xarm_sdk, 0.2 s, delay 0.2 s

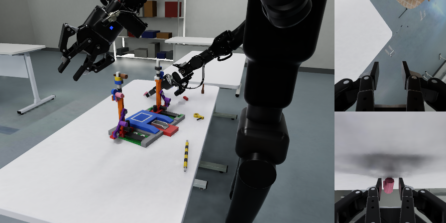R 598 -248 16, 80 -2 -60, 3 100 1, 33. L 452 472 327, 53 39 -75, 39 67 63, 37. Camera 28 912 470, 34 -85 -40, -93 -37 0
right.set_servo_cartesian([597.7, -247.6, 16.5, 179.3, 53.0, 177.8])
right.set_gripper_position(323)
left.set_servo_cartesian([452.4, 472.4, 326.8, 140.1, 11.8, 140.1])
left.set_gripper_position(364)

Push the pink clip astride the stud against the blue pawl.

right.set_servo_cartesian([597.6, -247.8, 17.4, 179.6, 52.7, 178.1])
right.set_gripper_position(250)
left.set_gripper_position(367)
